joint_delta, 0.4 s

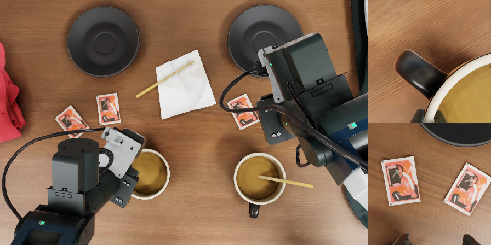R joints 25 101 82 -56 2 6, 347 -89 152, 24 7 -97, 32 -95 1, 34. L joints -8 73 29 -21 9 19, 254 186 57, 39 -22 -89, -48 -88 1, 8. Camera 265 32 718, 10 7 -99, 1 -100 -6

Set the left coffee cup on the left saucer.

R500500500500500500501 L501471542428500501492
